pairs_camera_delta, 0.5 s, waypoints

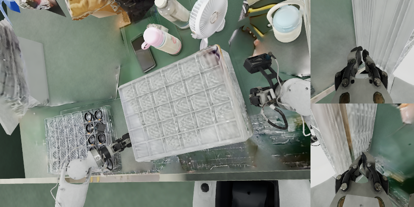R 305 -19 776, -23 0 97, 93 -31 22, 0. L -102 150 1050, 82 -44 37, 31 -21 -93, 0. Camera 945, -49 1 -87

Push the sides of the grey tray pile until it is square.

R: position x=-10 y=-18 z=+10 rotation rx=-0.7 ry=-0.2 rz=-3.9 grip=+1 | L: position x=-1 y=-16 z=-2 rotation rx=+2.4 ry=-1.5 rz=+2.8
